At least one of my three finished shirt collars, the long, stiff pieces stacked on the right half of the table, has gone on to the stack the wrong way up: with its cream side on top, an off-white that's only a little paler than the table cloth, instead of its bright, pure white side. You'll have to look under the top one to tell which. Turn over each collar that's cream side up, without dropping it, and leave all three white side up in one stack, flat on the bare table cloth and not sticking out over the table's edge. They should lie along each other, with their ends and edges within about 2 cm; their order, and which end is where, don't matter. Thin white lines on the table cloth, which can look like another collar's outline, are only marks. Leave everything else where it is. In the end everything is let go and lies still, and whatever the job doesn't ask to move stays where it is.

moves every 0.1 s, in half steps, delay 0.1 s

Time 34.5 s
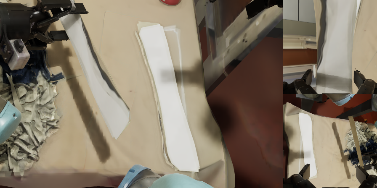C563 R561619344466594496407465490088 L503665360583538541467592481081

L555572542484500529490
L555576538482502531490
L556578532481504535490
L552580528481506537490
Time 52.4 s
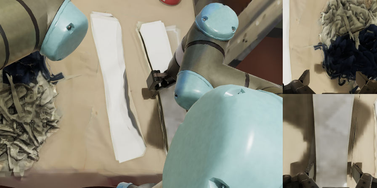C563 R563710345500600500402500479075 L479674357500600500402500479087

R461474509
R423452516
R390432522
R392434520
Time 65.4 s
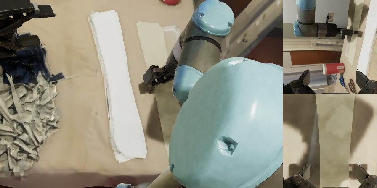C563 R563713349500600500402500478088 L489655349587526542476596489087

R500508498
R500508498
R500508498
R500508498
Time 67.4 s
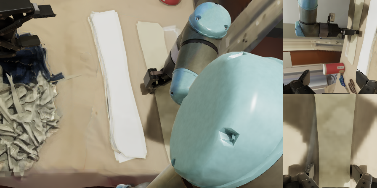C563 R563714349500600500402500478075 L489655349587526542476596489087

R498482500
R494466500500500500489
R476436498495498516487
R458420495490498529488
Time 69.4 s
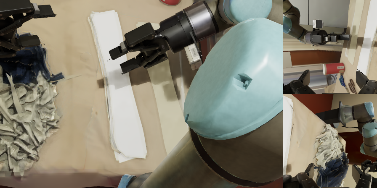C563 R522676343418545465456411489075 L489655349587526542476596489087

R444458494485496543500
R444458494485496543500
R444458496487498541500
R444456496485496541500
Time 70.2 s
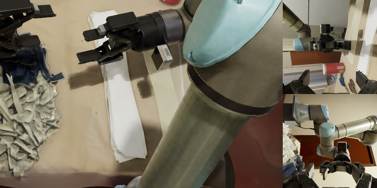C563 R500659340411486458512401508075 L489655349587526542476596489087

R466474498492498525500
R484490499497498512500
hold
hold
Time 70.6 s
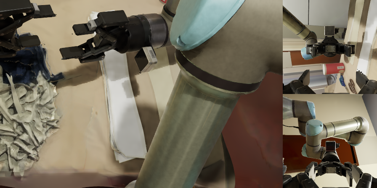C563 R496655340413474457523403512075 L489655349587526542476596489087

hold
hold
R500500500500500500514
R500500500500500500514
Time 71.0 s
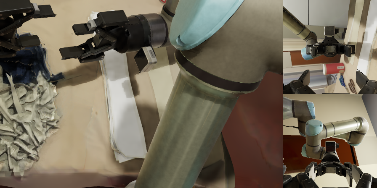C563 R496655340413474457524404512076 L489655349587526542476596489087

R500500500500500500512
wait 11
R502502498
R505504490502496498500
R510508479506492494500
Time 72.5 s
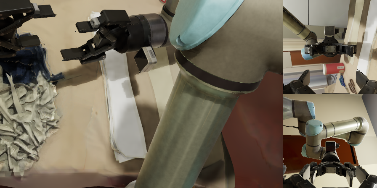C563 R496656339414474457524403512088 L489655349587526542476596489087

R514512467511486491500
R521520457513484487500
R528528452515480483500
R534536446518478477500
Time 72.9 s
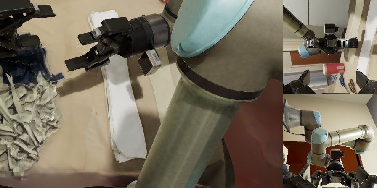C563 R499659333416482448517402507088 L489655349587526542476596489087

R540546447522476474500
R546556449525476466500
R551568458527478460500
R558574468528480452500
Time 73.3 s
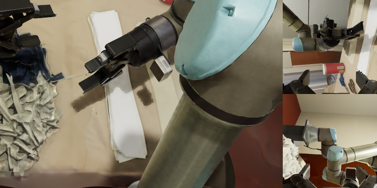C563 R506668324424505435499400494088 L489655349587526542476596489087

R566580481530484448500
R573580495530488442500
R579580510533496438500
R584574526535502436500
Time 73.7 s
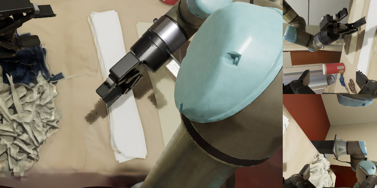C563 R518682321438541433468409475088 L489655349587526542476596489087

R589564541539510435500
R593552551539514437500
R596538559539522439500
R594524565538526443500
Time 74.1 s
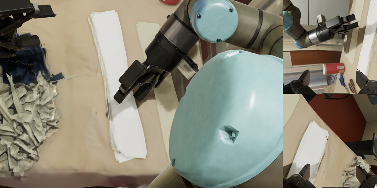C563 R534694328459576450434437459088 L489655349587526542476596489087

R591510567540530445500
R586496564540530451500
R582486558537530457500
R572478551533530464500
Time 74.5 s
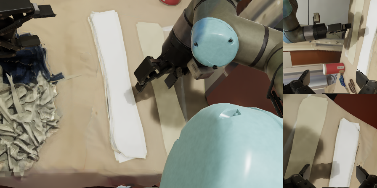C563 R552695342484597480410478464088 L489655349587526542476596489087

R563476543530528470500
R550476534526522478500
R536480525519516483500
R521486516511510491500
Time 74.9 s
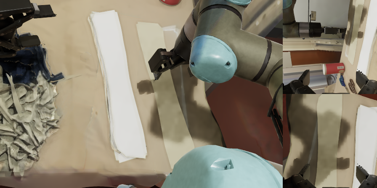C563 R561691348497600497403496474088 L489655349587526542476596489087

R510494507504506496500
hold
hold
hold
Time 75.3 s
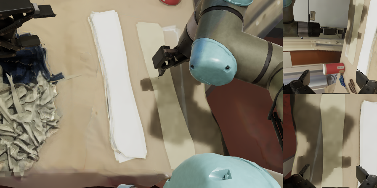C563 R563690349500600500403500478088 L489655349587526542476596489087

hold
R500512500
R500524500
R500534498
R500534498
R500534498
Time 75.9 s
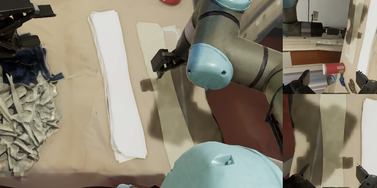C563 R563694349500600500402500478088 L489655349587526542476596489087

R500528498
R500528498
R500530500
R500534500
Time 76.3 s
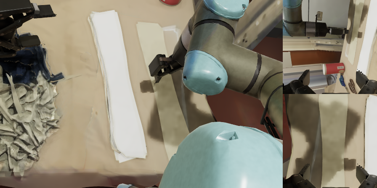C563 R563699349500600500402500478088 L489655349587526542476596489087

R500532498
R500528498
R500526498
R500520500
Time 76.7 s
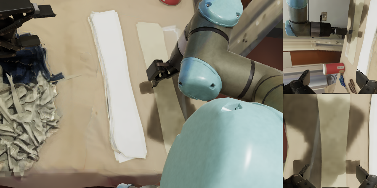C563 R563705349500600500402500478088 L489655349587526542476596489087

R500520498
R500518500
R500518498
R500516500
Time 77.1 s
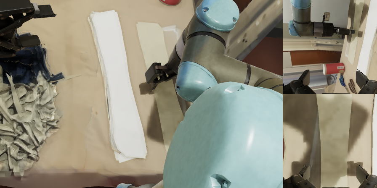C563 R563708349500600500402500478088 L489655349587526542476596489087

R500514498
R500514500
R500512500
R500510500
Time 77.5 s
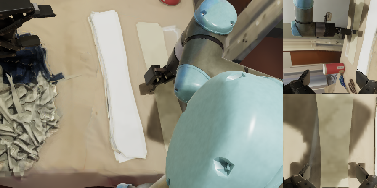C563 R563711349500600500402500478088 L489655349587526542476596489087

R498510498
R498508498
R500508500
R500508500
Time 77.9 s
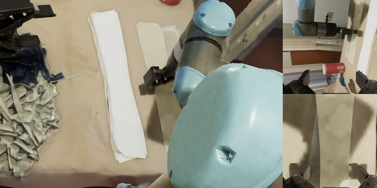C563 R563712348500600500402500478088 L489655349587526542476596489087

R500508500
R500508498
R500506500
R500506500
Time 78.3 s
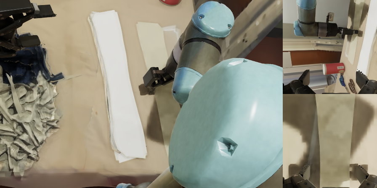C563 R563713348500600500402500478088 L489655349587526542476596489087

R500506500
R500506500
R498508498
R498506500
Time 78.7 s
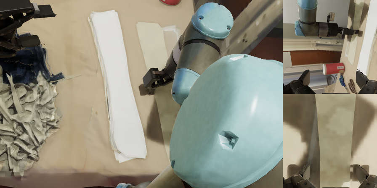C563 R563714348500600500402500478088 L489655349587526542476596489087

R500506500
R500504500
hold
hold
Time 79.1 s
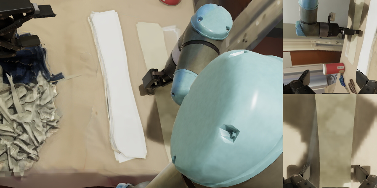C563 R563715348500600500402500478088 L489655349587526542476596489087

hold
hold
R500502500
hold
hold
R500502500
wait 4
R500502500
hold
hold
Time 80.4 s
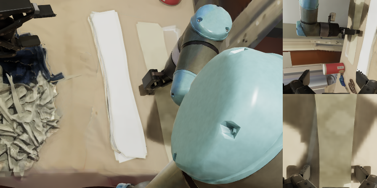C563 R563716348500600500402500478088 L489655349587526542476596489087

hold
R500502500
hold
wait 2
R500502500
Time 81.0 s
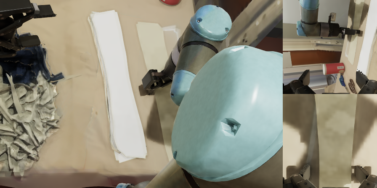C563 R563716348500600500402500478088 L489655349587526542476596489087

hold
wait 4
R500498500
R500496498
R500494498
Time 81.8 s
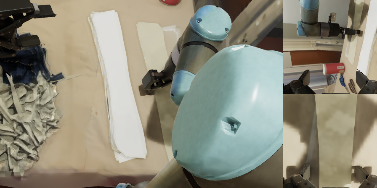C563 R563716348500600500402500478088 L489655349587526542476596489087

R500496500
hold
hold
hold
R500498500
R498498500
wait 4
R500498500
hold
hold
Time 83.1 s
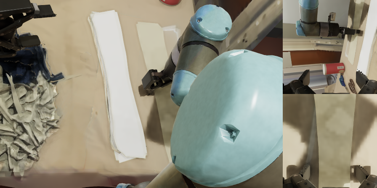C563 R563715348500600500402500478088 L489655349587526542476596489087

hold
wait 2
R502500502500500500489
R502500500500500500489
R500500500500500500491
